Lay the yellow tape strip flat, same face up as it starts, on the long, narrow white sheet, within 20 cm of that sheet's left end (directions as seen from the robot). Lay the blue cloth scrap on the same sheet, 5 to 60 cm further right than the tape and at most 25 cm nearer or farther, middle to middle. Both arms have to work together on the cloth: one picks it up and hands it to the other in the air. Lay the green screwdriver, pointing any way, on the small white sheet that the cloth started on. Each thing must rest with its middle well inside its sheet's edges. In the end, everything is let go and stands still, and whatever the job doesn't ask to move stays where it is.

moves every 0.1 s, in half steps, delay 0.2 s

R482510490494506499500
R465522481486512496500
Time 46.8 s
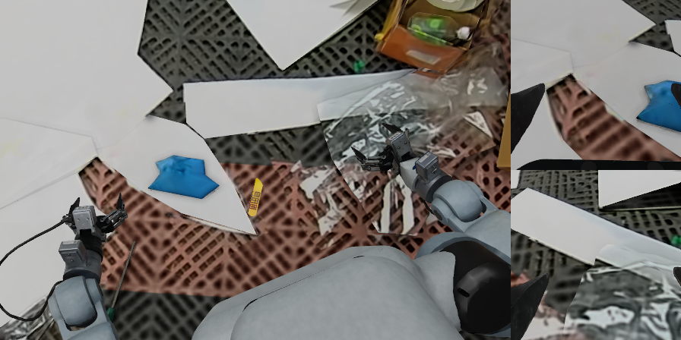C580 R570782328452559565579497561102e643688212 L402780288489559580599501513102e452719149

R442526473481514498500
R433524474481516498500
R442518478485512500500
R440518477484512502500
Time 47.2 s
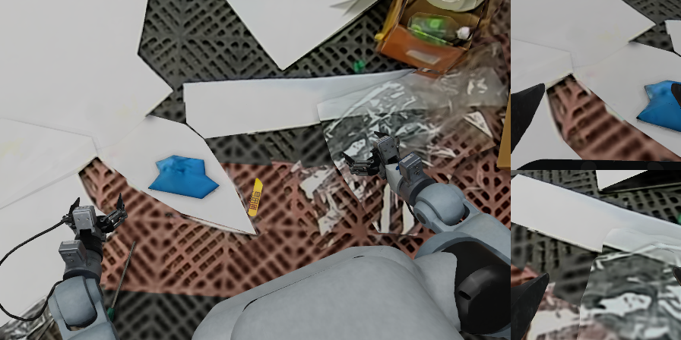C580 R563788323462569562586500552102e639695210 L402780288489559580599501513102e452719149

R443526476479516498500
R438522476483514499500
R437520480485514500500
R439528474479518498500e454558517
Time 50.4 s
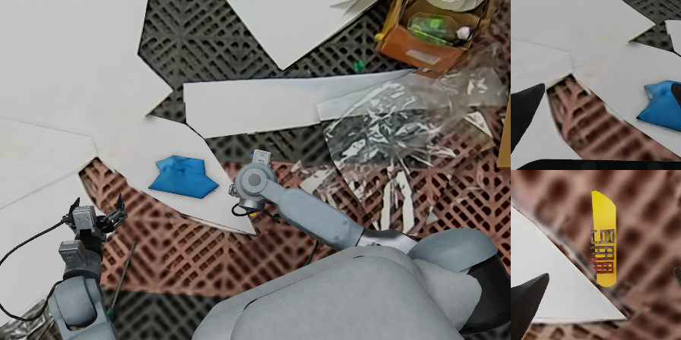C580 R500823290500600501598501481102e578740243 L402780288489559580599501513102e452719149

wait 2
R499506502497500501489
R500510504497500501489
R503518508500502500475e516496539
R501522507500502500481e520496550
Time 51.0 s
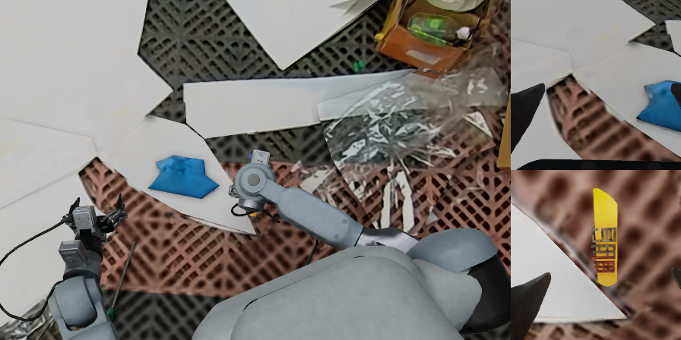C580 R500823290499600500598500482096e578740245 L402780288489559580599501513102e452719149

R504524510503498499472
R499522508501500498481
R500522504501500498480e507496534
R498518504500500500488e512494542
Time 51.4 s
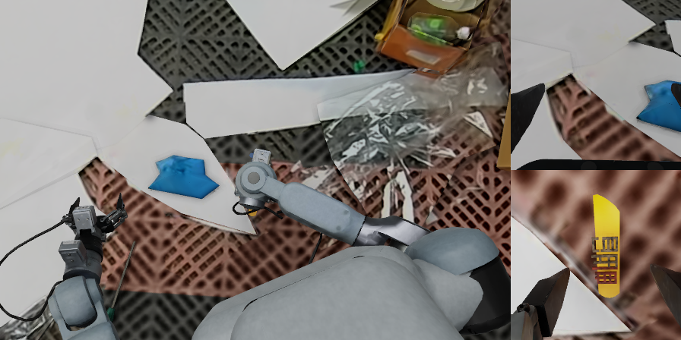C580 R501828291500600500598500481066e581739251 L402780288489559580599501513102e452719149

R504516506501498498493
R501516503
R498516499
R497514501e509494530
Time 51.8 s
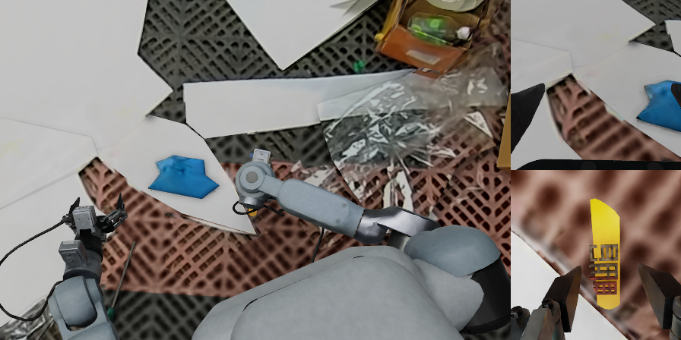C580 R501831292500600500598500481050e582739257 L402780288489559580599501513102e452719149

R496514500e510492537
R501510507
hold
hold
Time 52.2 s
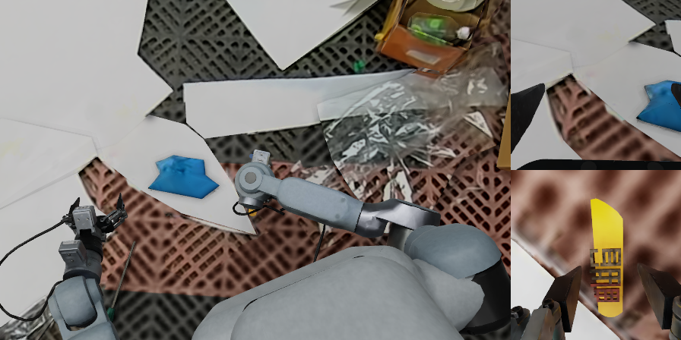C580 R501834292500600500598500481050e582738261 L402780288489559580599501513102e452719149

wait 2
R500500500501500503495
R500500500501500503495
R501500498500500500490
R499498497500500500490
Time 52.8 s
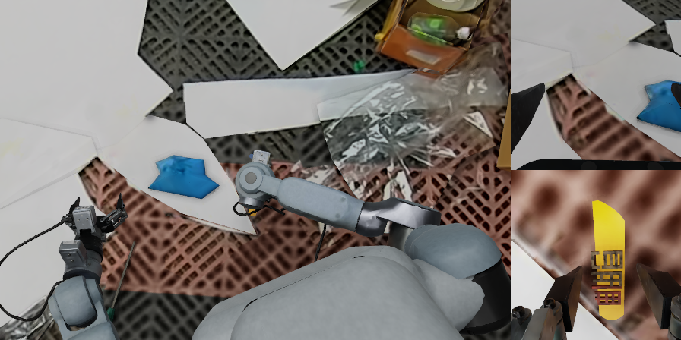C580 R501835292500600500598500481047e583738261 L402780288489559580599501513102e452719149

R499498497500500500490
R500500500500500500490
R500500500500500500490
R500500500500500500490
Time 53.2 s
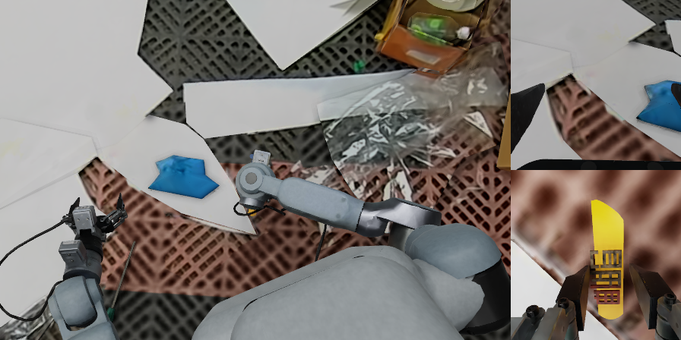C580 R501835292500600500598500481035e583738261 L402780288489559580599501513102e452719149

R500500500500500500490
R500500500500500500490
R500500500500500500490
R500500500500500500495
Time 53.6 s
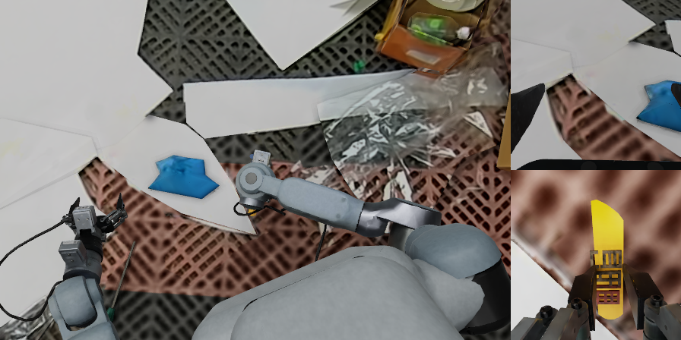C580 R501835292500600500598500481024e583738261 L402780288489559580599501513102e452719149

R500500500500500500495
R500500500500500500495
R500500500500500500505
hold
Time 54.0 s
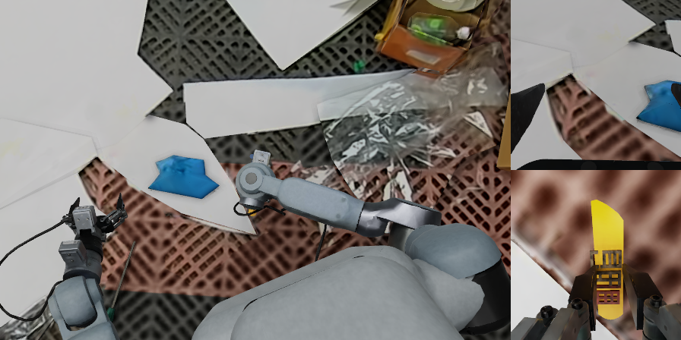C580 R501835292500600500598500481023e583738261 L402780288489559580599501513102e452719149

hold
R498474504
R496448509
R486434527
R485434541e501486553
R483438545e501482564
R481456559506488501500 L506512507494502499500
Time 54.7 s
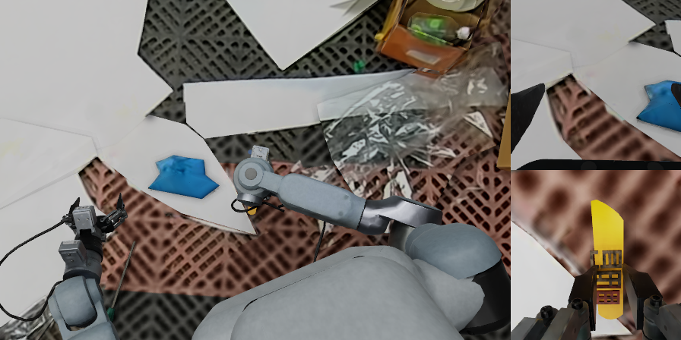C580 R500825293500600499598500481023e583737263 L402780288489559580599501513102e452719149

R474472567508480501500 L512524514489506500500
R477480570509478499500 L516526520488506502500
R475486570508480501500e483472571 L519536521484508502491
R472492571506480501500e481466575 L526544526480510500491e447504534
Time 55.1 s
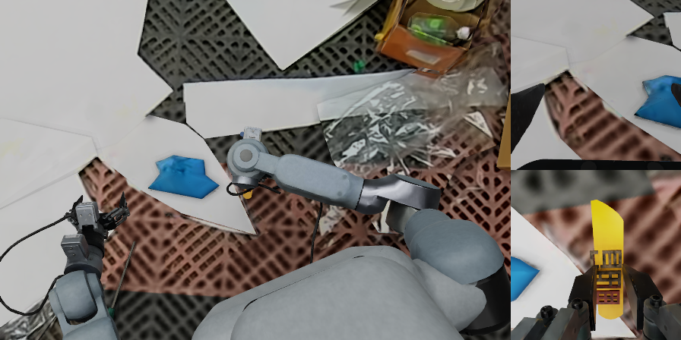C580 R496817305500600503599501490023e581734275 L403783290491563577599501511102e449720151

R479494580510480498500 L523544527480510500493e442504540
R487496551507490499500 L516528518487508499500
R482496547504490500500 L518530519487508499493
R477496560504482500500e481466555 L521544522480508500493
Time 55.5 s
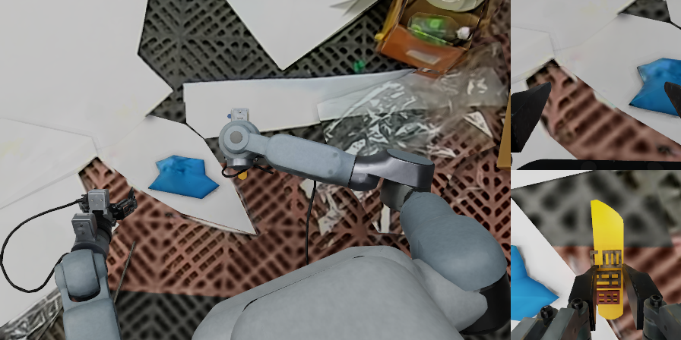C580 R491815318499600508600501503023e577729287 L408791294495572569600503505093e441722158

R472492575506482501500e478458567 L527548529478510500495
R489494556507488499500 L517528520487508501500e463500536
R491498553505488498500 L513530521488508502493e397454539
R479500559506482501500 L519544521482510501493
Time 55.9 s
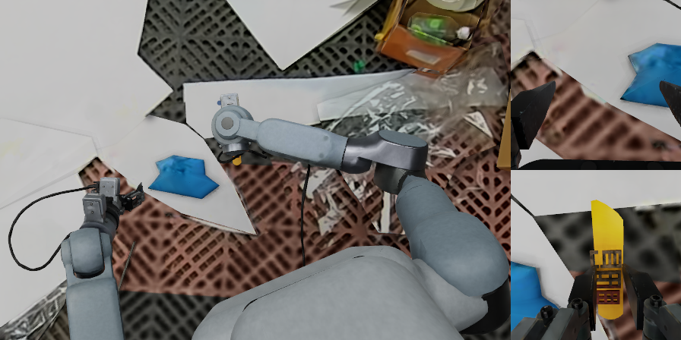C580 R486814329497599510599501513023e573723295 L412799298499580559600502499086e433722167

R474496576508482501500e474456552 L522554520476514505495
R486496548504490500500e482460547 L518536514484510502500e418452570
R493506553505490498500 L511534515483510504494e435458577
R484522558504486500500 L517546520480510502494
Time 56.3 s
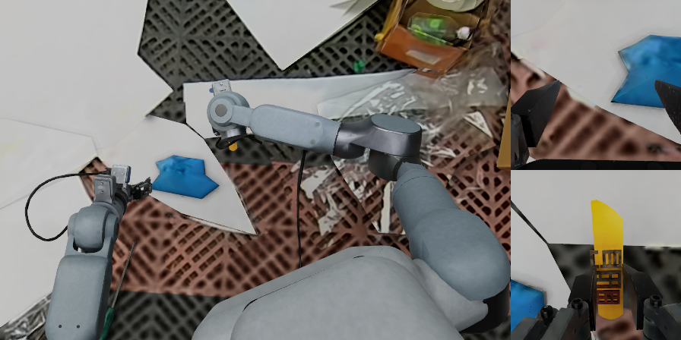C580 R482814339495599513597502524023e568718301 L416806303502587550600501493080e413713180

R483524565505488498500 L521546526480512502500
R490532548503496497500e458472521 L509538519483510504495e463464597
R496540529e464476517 L505528515488506503500e476470577
R505538524 L502520512490504502500
